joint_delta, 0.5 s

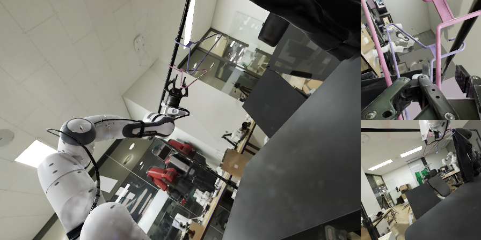R joints 8 15 9 -100 -114 106 -131, 761 -7 633, 66 -73 20, -37 -8 92, 42. Camera -53 -562 327, 68 71 19, 48 -23 -85

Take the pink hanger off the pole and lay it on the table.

R498525497532493502497458
